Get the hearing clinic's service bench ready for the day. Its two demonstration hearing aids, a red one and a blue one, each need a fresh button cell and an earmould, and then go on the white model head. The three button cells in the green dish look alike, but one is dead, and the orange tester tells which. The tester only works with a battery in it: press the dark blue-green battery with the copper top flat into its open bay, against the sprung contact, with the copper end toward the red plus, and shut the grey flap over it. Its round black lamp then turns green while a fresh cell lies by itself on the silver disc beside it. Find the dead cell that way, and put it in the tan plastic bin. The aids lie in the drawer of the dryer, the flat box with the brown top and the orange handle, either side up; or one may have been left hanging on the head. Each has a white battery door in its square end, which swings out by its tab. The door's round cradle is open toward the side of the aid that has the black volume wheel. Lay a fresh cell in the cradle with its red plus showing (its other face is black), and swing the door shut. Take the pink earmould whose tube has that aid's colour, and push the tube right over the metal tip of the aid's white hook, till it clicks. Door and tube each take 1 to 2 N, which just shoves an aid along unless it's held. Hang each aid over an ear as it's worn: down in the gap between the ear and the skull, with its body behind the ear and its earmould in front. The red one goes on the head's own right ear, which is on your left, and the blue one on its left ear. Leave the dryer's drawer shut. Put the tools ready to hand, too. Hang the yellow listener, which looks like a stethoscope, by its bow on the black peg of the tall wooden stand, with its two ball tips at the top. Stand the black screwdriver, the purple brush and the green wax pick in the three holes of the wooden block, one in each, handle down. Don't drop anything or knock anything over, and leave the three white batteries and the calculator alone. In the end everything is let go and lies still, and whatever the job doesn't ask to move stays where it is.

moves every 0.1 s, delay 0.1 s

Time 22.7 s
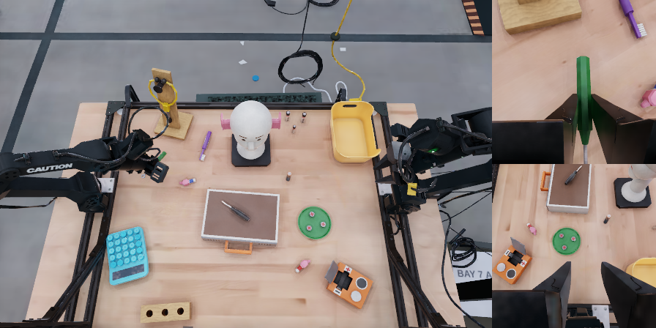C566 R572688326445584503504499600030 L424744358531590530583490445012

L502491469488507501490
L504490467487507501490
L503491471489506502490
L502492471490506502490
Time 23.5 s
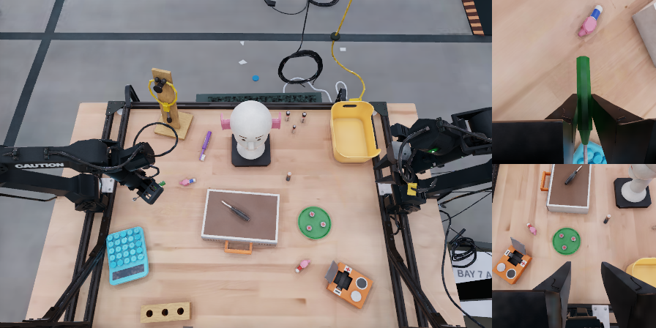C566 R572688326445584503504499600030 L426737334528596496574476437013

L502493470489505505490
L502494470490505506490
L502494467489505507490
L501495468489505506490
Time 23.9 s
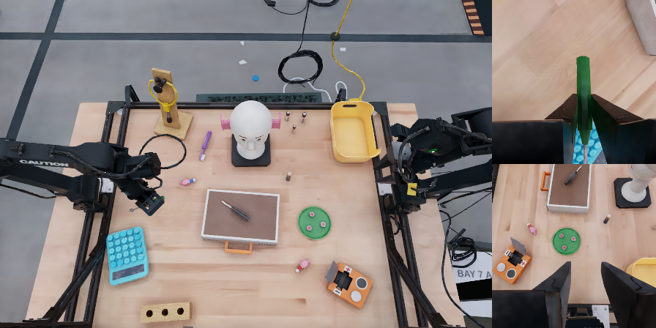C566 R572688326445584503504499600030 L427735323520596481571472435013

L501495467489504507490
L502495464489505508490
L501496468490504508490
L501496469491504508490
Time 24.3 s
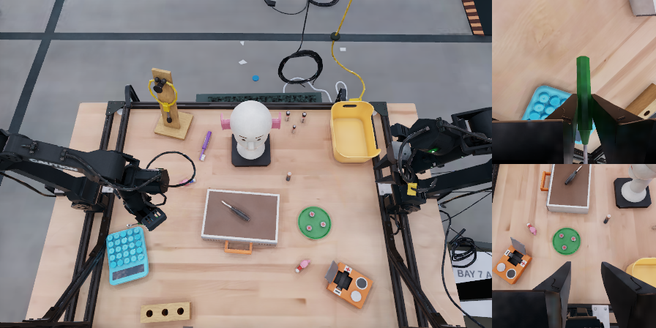C566 R572688326445584503504499600030 L428733308507593464570469436013

L501497466491504510490
L501497470492504509490
L501498470492504509490
L501499466492504511490
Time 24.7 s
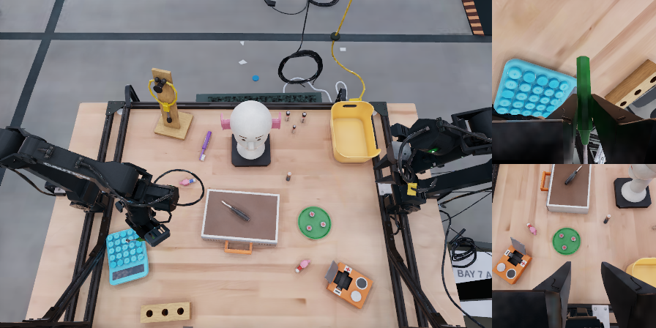C566 R572688326445584503504499600030 L428732296494589454570471435013

L501499468493503510490
L502499469493503511490
L502499466493504512490
L501500471494503511490
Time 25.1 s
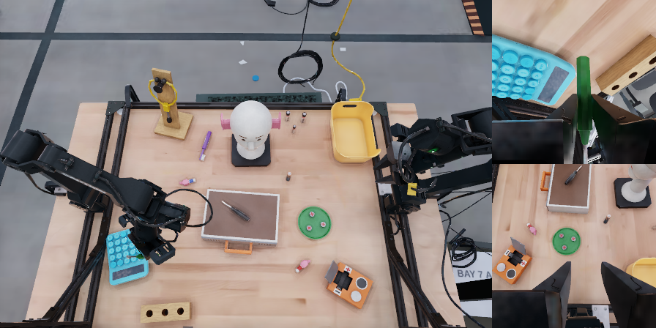C566 R572688326445584503504499600030 L429732282478581446571476434013

L500501471495503511490
L501501467495503513490
L501500469496503512490
L501501470497503512490
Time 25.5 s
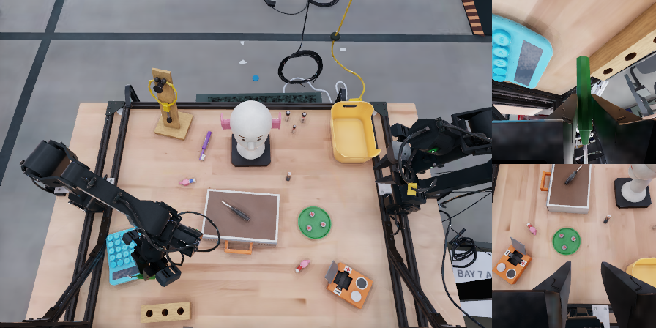C566 R572688326445584503504499600030 L429733270463572442572483433013

L501502470497503512490
L500502471497503512490
L500502477498502510490
L500503482499502508490
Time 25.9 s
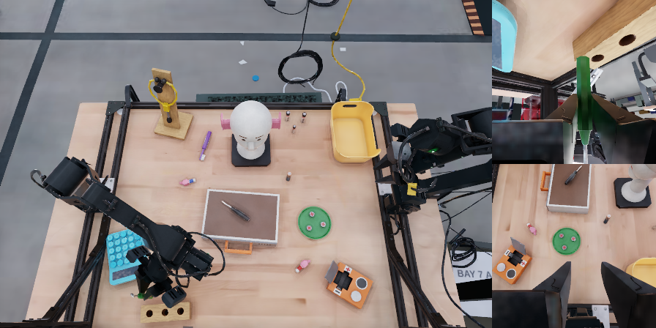C566 R572688326445584503504499600030 L429734259450564441572492431013

L500502486500501506490
L500502489500501505490
L501501491500501504490
L500501492499501503490
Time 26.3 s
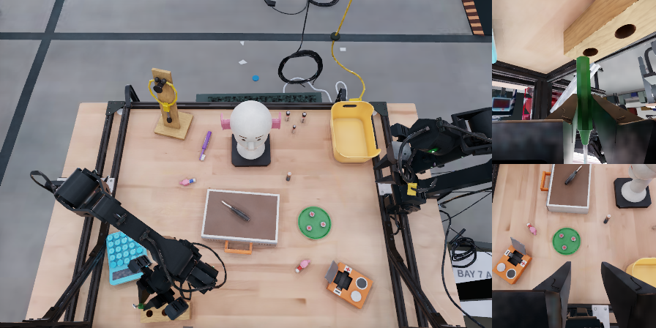C566 R572688326445584503504499600030 L430735254445560442571497430013

L500500494499501503490
L500500495
L500500495500501502490
L501501495
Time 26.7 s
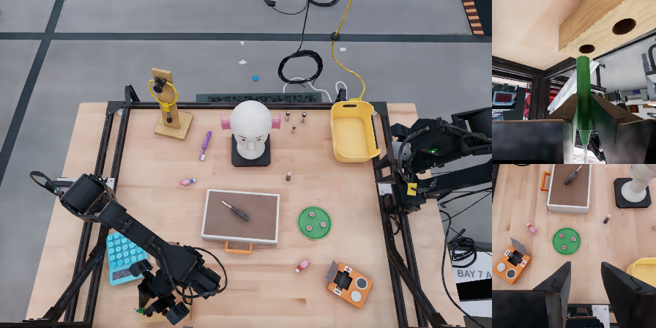C566 R572688326445584503504499600030 L430735252443558442570498429013

L501500495500500502490
L500501497
L500500499
hold
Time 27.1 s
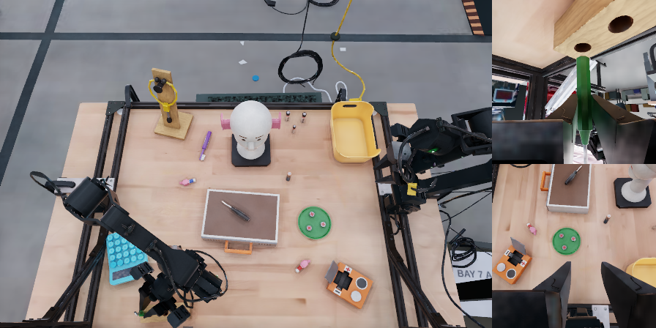C566 R572688326445584503504499600030 L430735251441556442570500429013

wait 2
L500502501
L500504500501500499490
L500505501
L501506501
L500505501
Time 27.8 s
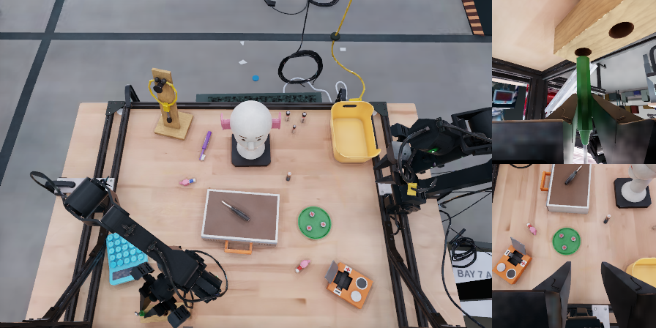C566 R572688326445584503504499600030 L430737251442557442571500429013

L500503500
L499504500
L500504500
L500505500
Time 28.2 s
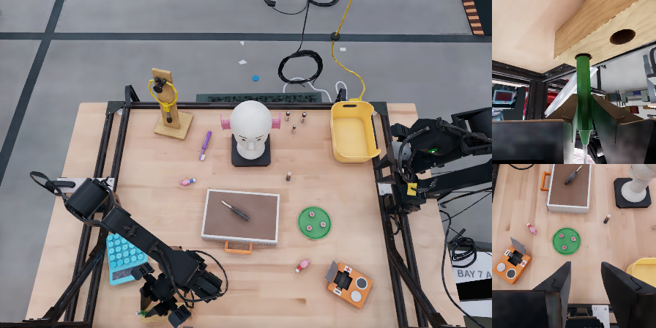C566 R572688326445584503504499600030 L430738251442557443571501429013

L500505500
L500505500
L500506501
L500506500
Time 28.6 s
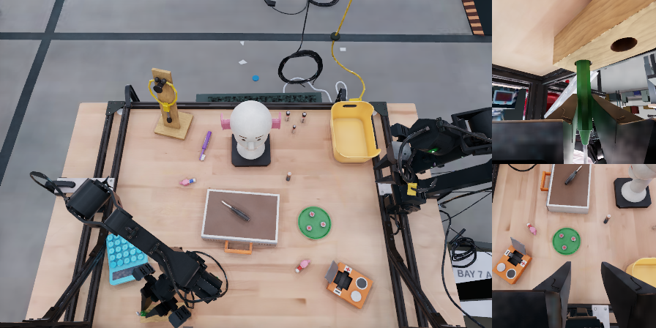C566 R572688326445584503504499600030 L430740251442557442570500429013

L500506500
L500505500
L499505501
L499505501
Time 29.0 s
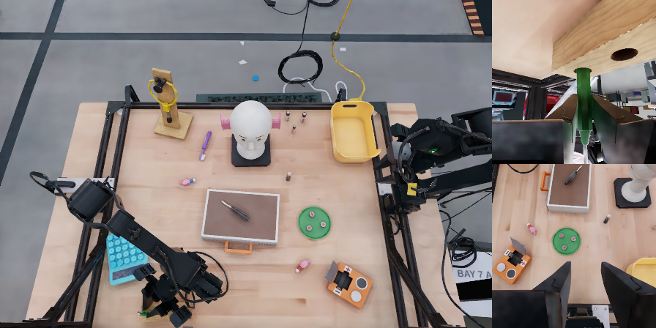C566 R572688326445584503504499600030 L430742251442557443571501429013

L500505500
L500505500
L500505500
L500503500
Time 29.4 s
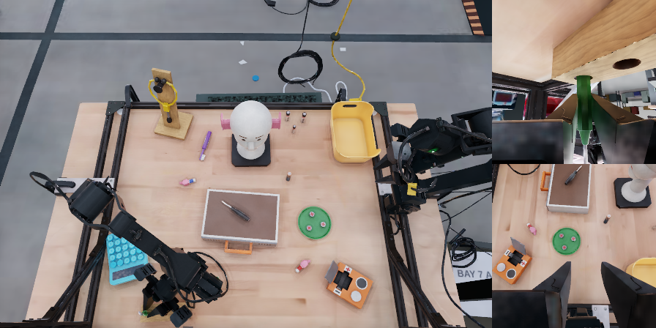C566 R572688326445584503504499600030 L430744251442557443571501429013

hold
hold
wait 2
L500500500500500500514
L500500500500500500511
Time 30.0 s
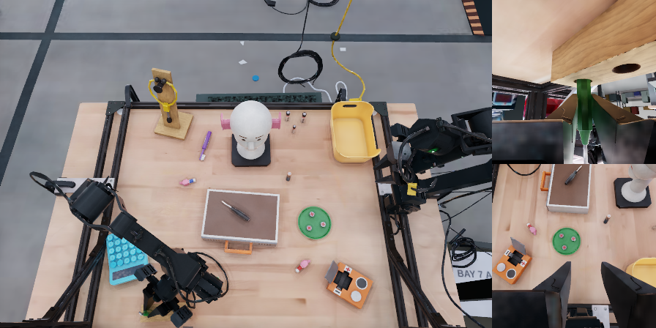C566 R572688326445584503504499600030 L430744251442557442570500429013

L500500500500500500509
hold
hold
hold
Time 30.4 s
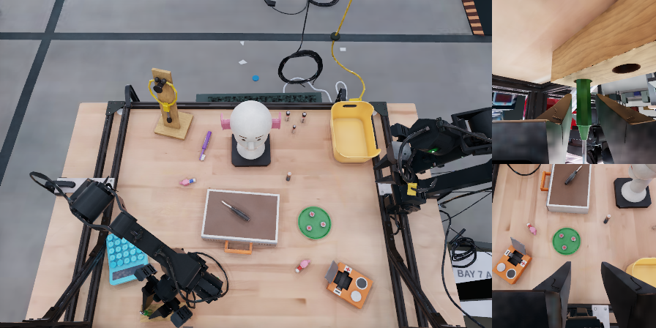C566 R572688326445584503504499600030 L430744251442557442570500429022

L508491509
L517483518
L519484528502499496500
L516490533504499493500
L510496523503499494500
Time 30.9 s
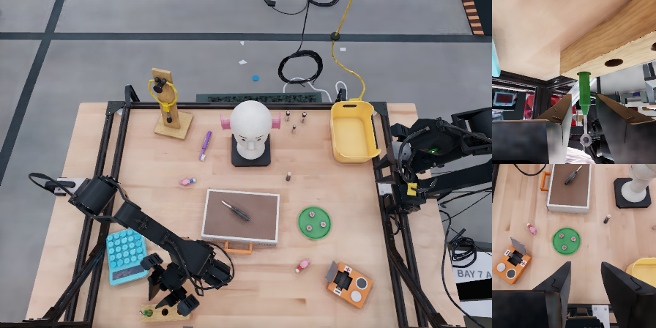C566 R572688326445584503504499600030 L436739261445562444571499430022

L507500524504499493500
L506503531506498491500
L508504535507497489500
L507505535507498489500
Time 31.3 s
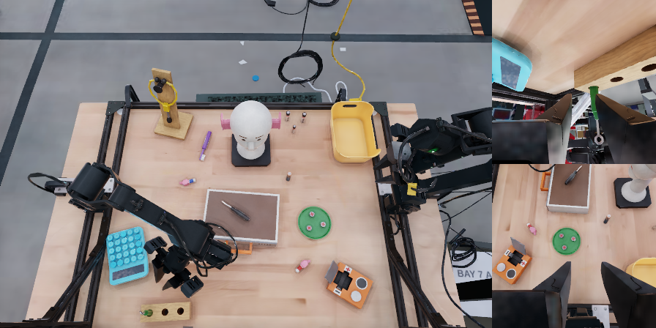C566 R572688326445584503504499600030 L439740272454571447573496431022

L507504535507498489500
L507504536508497489500
L507504536508497489500
L507505537509496490500
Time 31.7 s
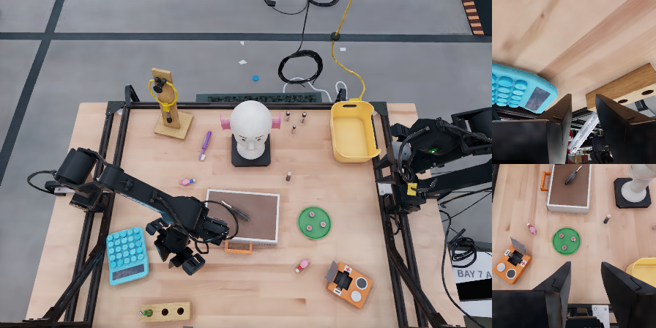C566 R572688326445584503504499600030 L442741286467582454574492433022

L507504533508497491500
L507504533509496491500
L507503535510496490500
L507503534509496491500
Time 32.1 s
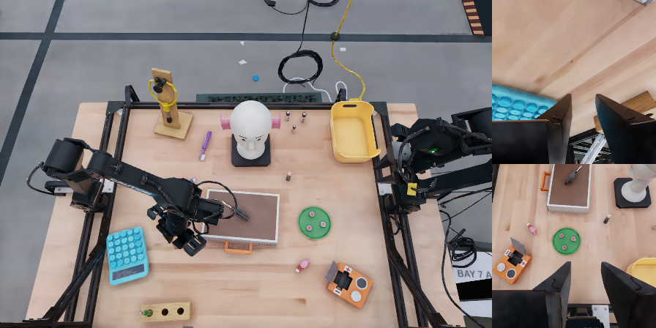C566 R572688326445584503504499600030 L445742300480591463576490436022

L507503533509496492500
L507503534510496492500
L506503532510496493500
L506503533510496493500
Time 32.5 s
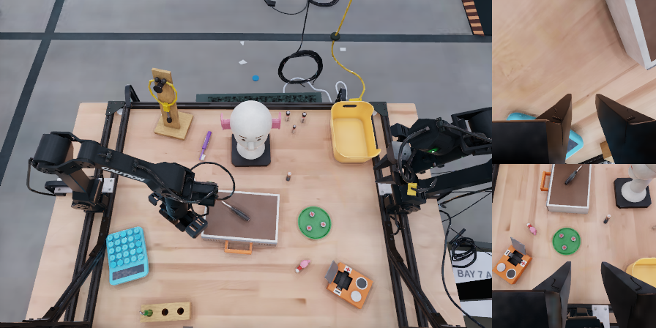C566 R572688326445584503504499600030 L447744313492597475578491439022

L507503535510495492500
L506502532509495493500
L506502532510495494505
L506503534511494494505
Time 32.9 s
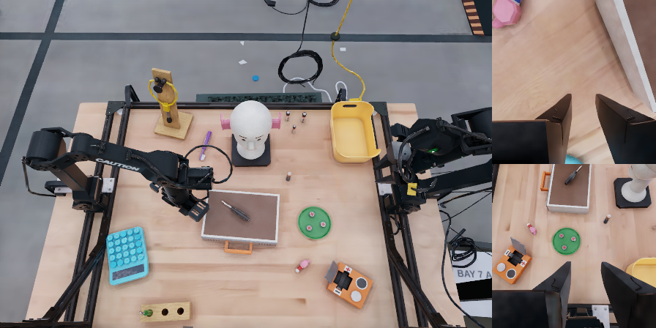C566 R572688326445584503504499600030 L450745326502599487581490442024

L506503531510495494500
L506502532511495494500
L507502535512494494500
L505501531510494495500
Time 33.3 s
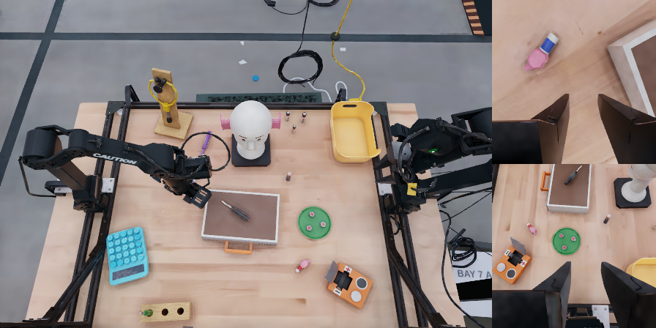C566 R572688326445584503504499600030 L452746339511599503585492447027

L505502531510494496500
L505502534512493496500
L505502532511493496500
L505502532511493496500
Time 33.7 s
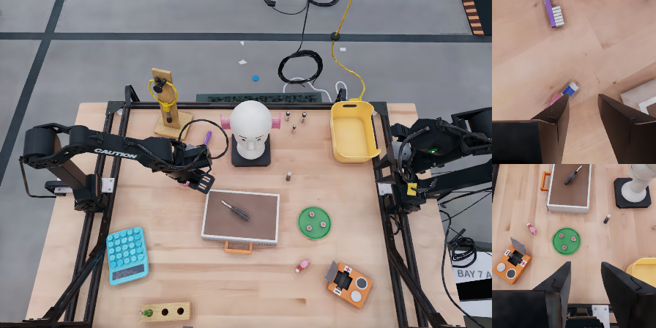C566 R572688326445584503504499600030 L454746352516597520589495454027

L506502535512492496500
L505501530511493497500
L504501529510493498500
L504502529510493498500
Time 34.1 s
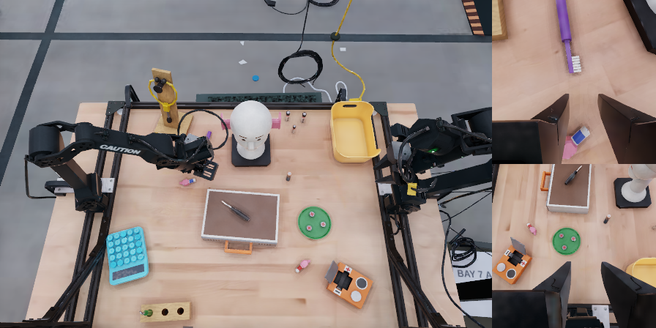C566 R572688326445584503504499600030 L456747362518593533592496461027

L504502528510493498500
L503501516506496499500
L502500513504497499500
L502500514504497499500
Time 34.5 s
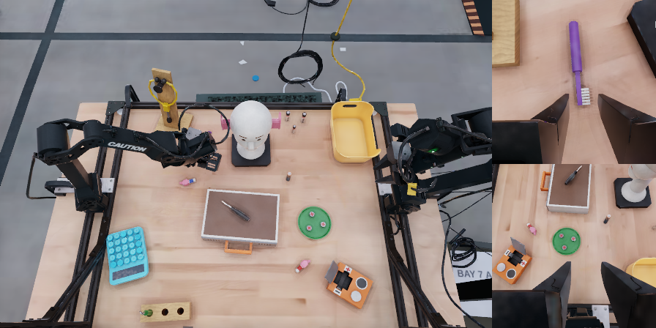C566 R572688326445584503504499600030 L457748372517588545595498468027

L502500515505496499500
L503500511504497499500
L502501508503498500500
L502499507503498499500
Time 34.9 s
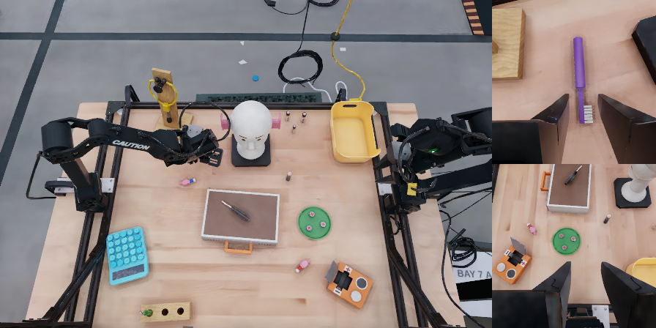C566 R572688326445584503504499600030 L458748376516585550596499471027

L501500507
L500500506502498500500
L501500506
L502499505502499499500
